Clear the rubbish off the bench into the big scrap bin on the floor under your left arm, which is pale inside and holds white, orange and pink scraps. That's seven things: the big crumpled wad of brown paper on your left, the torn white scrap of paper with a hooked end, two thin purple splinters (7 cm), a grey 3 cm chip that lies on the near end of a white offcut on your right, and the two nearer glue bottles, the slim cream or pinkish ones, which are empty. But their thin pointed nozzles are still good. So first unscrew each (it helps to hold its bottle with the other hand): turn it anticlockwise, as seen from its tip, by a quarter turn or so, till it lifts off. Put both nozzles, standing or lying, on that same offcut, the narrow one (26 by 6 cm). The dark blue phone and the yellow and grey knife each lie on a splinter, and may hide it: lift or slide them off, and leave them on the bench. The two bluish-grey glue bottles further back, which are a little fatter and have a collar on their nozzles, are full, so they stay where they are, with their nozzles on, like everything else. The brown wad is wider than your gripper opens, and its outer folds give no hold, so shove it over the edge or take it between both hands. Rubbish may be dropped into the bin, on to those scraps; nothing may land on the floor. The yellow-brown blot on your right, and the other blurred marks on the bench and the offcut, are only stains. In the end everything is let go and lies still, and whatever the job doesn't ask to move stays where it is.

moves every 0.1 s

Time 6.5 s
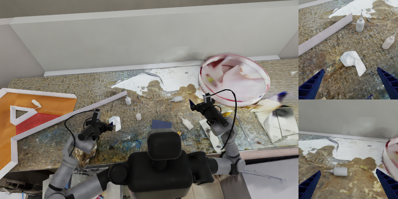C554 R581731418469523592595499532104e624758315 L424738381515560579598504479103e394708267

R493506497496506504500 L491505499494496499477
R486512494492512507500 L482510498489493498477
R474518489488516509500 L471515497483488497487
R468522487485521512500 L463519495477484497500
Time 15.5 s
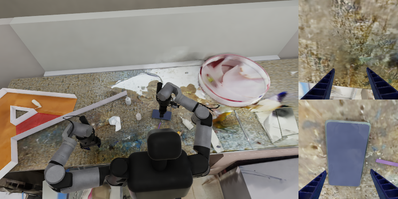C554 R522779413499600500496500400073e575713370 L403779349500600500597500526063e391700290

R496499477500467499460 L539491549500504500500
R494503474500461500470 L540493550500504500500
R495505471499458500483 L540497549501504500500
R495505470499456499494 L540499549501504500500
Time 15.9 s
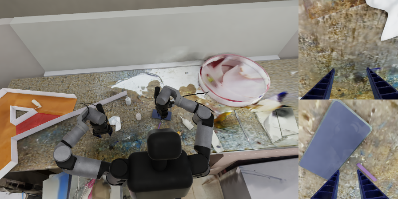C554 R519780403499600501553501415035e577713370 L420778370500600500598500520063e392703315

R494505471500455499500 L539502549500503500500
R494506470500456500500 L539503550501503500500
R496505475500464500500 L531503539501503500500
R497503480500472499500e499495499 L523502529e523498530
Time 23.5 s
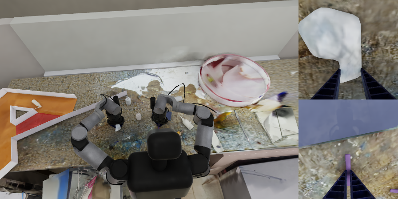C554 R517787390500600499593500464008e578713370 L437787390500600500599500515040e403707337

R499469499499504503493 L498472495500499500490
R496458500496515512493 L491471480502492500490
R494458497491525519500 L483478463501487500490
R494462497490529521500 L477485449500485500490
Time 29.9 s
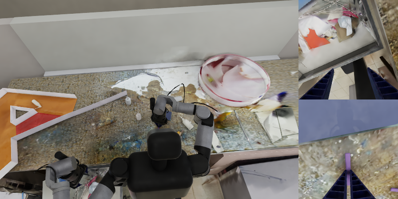C554 R516788389500600500594500466008e578712370 L394775297500600500536500593066e418703241

R500485499499502501493 L506496513502503498461
R499469499499504503493 L513492527504507496461
R496458500496516512493 L520486543506511495474
R494458497491526519493 L525482553507513494493
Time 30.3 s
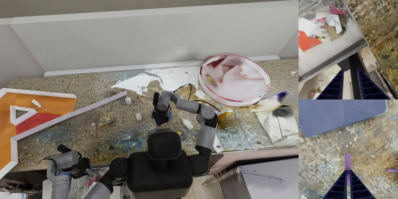C554 R515776388488599495586508450008e583709367 L402771311507600505547492588027e411702247

R495462497489528521493 L527481557508515493500
R494465496490528521493 L527481557509515493500
R493466495490529521493 L531481555509514493500e473497538
R492467493489528522493 L535481553509514493500
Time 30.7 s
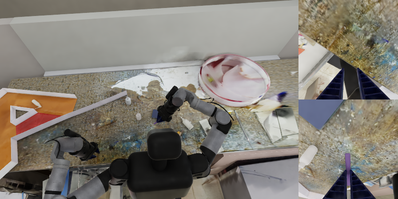C554 R512760386454589493551520417008e601708359 L415764334521597514563476573027e399701262

R491470491490528521493e542508472 L539481549508515493500
R489473489490528521493e539506468 L543481546508516492500
R487481485492521517493 L548482542509516492500
R489490485493516512493 L551482538509515492500e487505542
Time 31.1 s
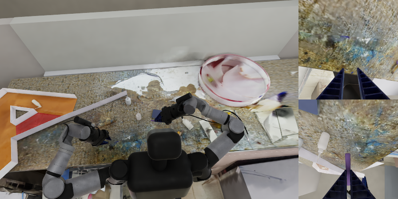C554 R507751383431572503511516402008e615710348 L435756353536591519574460553027e392700280

R493495490497508507493 L554482533509515492500e490504542
R499499496 L557483530509515492500
L558485525508515493500
L559485523508515493500
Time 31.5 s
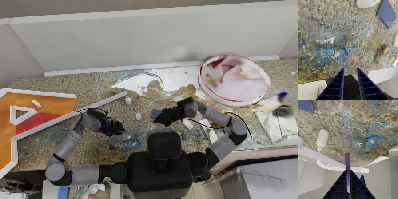C554 R506750381428569505507514401008e617709345 L459750365551584520578445530027e390700298

L560484523508515493500
L560485522508514493500
L559485522508514493500
L559485522508515493500
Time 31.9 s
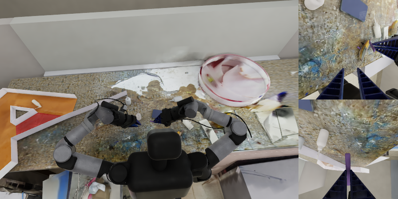C554 R506750381428569505507515401008e617709345 L485744374563575517576435506027e395697317

L548487518506512494500
L537489514505508495500e518491526
L518494509503504497500e510492511
L503499503
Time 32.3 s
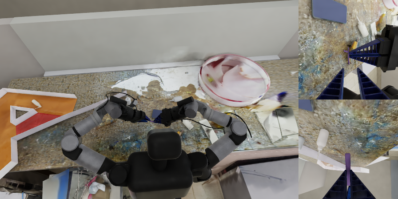C554 R506750381428569505507515401008e617709345 L498740379570570514572430494027e401695327

hold
hold
hold
L506507501
L512514501
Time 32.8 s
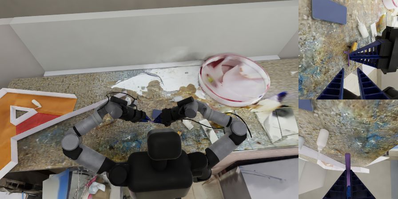C554 R506750381428569506507515401008e617709345 L499741379570570515572430494027e401695328

L515517500
L514517501
L508510501499500500474
L502504500499500500474
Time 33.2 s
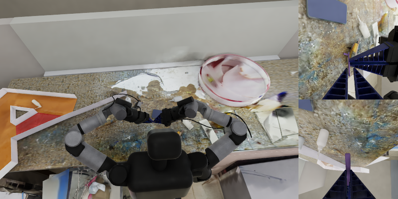C554 R506750381428569506506515401008e617709345 L503747380569571514572431494008e403695331

L500501500500499500488
hold
hold
hold
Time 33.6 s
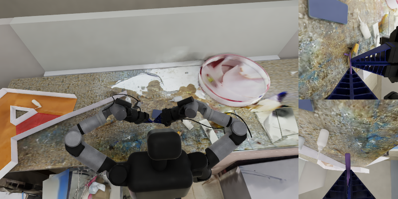C554 R506750381428569506507515401008e617709345 L503747380569571515572431495002e403695331

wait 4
R499500500500500500523
R499500500500500500523
R500500500500500500516
hold
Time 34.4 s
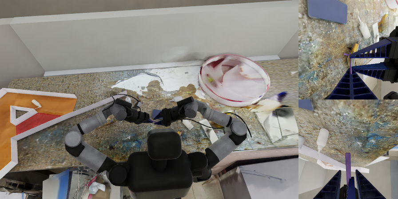C554 R506750381428569506507515401029e617709345 L504747379569571515572431495002e403695331

hold
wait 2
R510491500497507496500
R520482500494514493500
R510484509495517492507 L487491497498498503499
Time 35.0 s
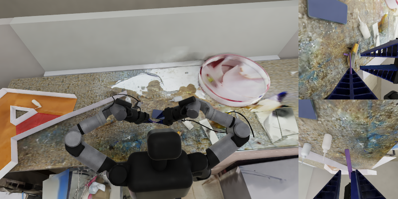C554 R511746382434574511493508401030e617705344 L503746379569571514573431496002e402695330

R497492517495519491507 L474481494497495505499
R481500528493521490500 L455488489496492506499
R470505537492524489500 L442502482495490507499
R462509537491525488500 L437512478494489508499
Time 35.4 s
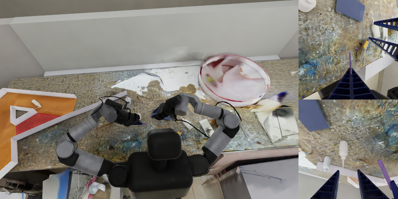C554 R502747394452585521460500409035e600699355 L483744373559579517578439509002e396695317

R459509536491526487500 L437515476494490509499
R455511531491527487500 L436516476493490509499
R453512526491528488500e405501519 L437516477493489508499
R459511521492523490500e413510509 L437516475493489508499
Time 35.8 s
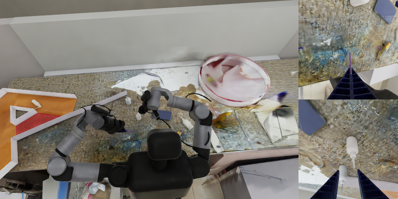C554 R484753406478595522428499431035e566695366 L456750364546587518583451527002e390700299

R464508515493519492500 L438517473493489508499
R482502510497512496500 L440517469493489509499
R496499504499504499500 L442518466493489509499
R503499503e499508503 L445519462493490508499
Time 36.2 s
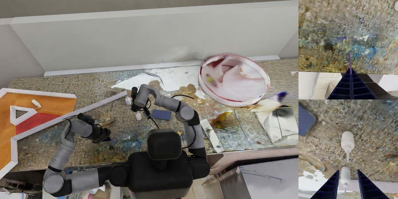C554 R477754409486597520419501441035e548697365 L430757351531594516583465544002e390705282

Re499510504 L448519457493489508499
R499501498 L453520452493489509499
L457520449493489509499
L462520445492489508499
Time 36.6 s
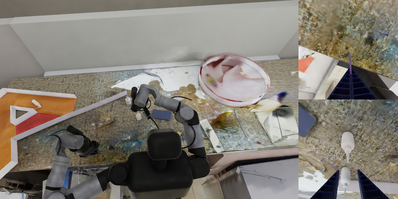C554 R477754409486597520419500441035e548699366 L410765331516598511578481560002e395710264

L466520442492490507499e531494452
L469520440493490508499e538488453
L468520439493489509499
Re500508503 L476517451494491506499
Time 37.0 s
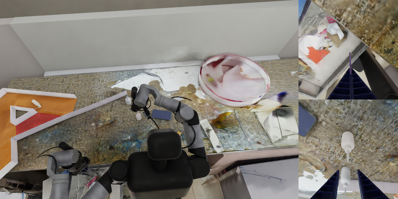C554 R477754409486597520419501441035e548700366 L396773308503600503569496572002e408709247

Re500508503 L483513461495493504499e527488481
R498501499 L491507479497497502539e519481491
L498504491498498500539
L501502498499500500528
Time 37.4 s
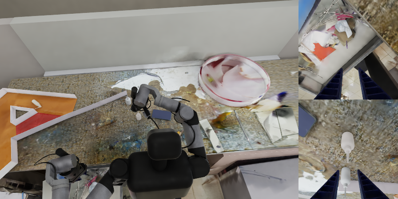C554 R477754409486597519419500441035e548701366 L393775300500600500566500575036e414705242

L500501498500500500508
hold
hold
hold
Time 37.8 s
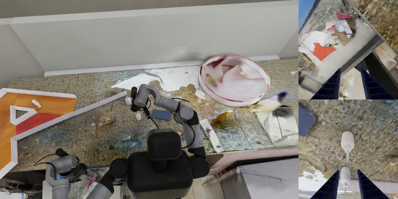C554 R477754409486597520419500441035e548701366 L393776300500600500566500575040e414705242

hold
hold
hold
hold
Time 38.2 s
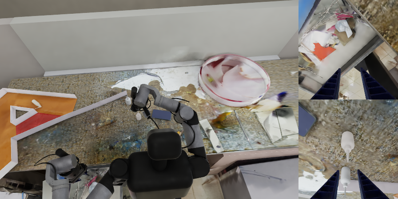C554 R477754409486597520419500441035e547701366 L393776300500600500566500575040e414705242

hold
hold
hold
hold
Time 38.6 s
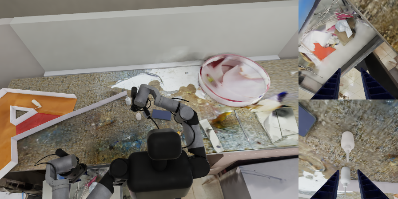C554 R477754409486597520419500441035e548702366 L393776300500600500566500575040e415705242

hold
hold
R501513499
R502525498
R502529498
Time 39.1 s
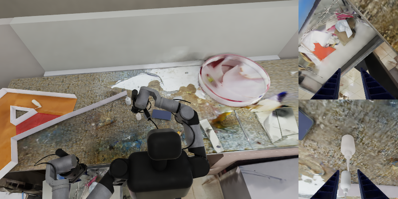C554 R477760409486597520419500442035e549704368 L393776300500600500566500575040e415705242

R501526499
R501515500500500500464
R500504500500500500464
R499499501500500500479
